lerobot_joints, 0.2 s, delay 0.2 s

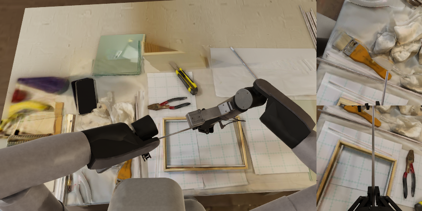R joints 137 66 -128 -111 50 16 68, 354 -150 139, 3 51 -86, 96 24 17, 5. L joints -155 11 130 -115 33 -60 -6, 282 43 117, 12 4 -99, 88 45 13, 14. Camera 8 -13 1038, 44 -1 -90, -5 -100 -1
{"right_j1.pos": 136.6, "right_j2.pos": 65.9, "right_j3.pos": -128.3, "right_j4.pos": -110.6, "right_j5.pos": 49.7, "right_j6.pos": 15.7, "right_j7.pos": 68.1, "right_grip.pos": 8, "left_j1.pos": -154.7, "left_j2.pos": 10.9, "left_j3.pos": 129.8, "left_j4.pos": -115.0, "left_j5.pos": 33.1, "left_j6.pos": -59.5, "left_j7.pos": -5.7, "left_grip.pos": 20}

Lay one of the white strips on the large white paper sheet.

{"right_j1.pos": 133.6, "right_j2.pos": 67.3, "right_j3.pos": -130.0, "right_j4.pos": -104.0, "right_j5.pos": 50.7, "right_j6.pos": 17.9, "right_j7.pos": 63.2, "right_grip.pos": 0, "left_j1.pos": -153.2, "left_j2.pos": 13.0, "left_j3.pos": 133.4, "left_j4.pos": -115.9, "left_j5.pos": 22.9, "left_j6.pos": -56.0, "left_j7.pos": -14.4, "left_grip.pos": 20}
